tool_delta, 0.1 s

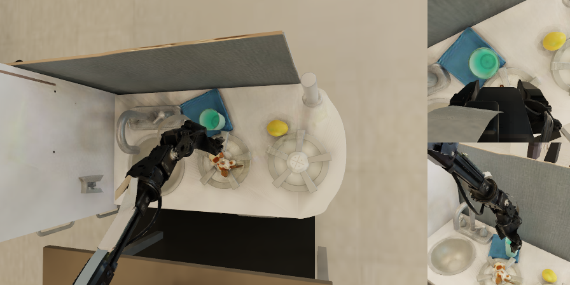R -222 622 27, 11 97 22, 91 -1 -42, 56. Camera 732, -31 95 2, 95 31 0

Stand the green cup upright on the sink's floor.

R508488505501505499500
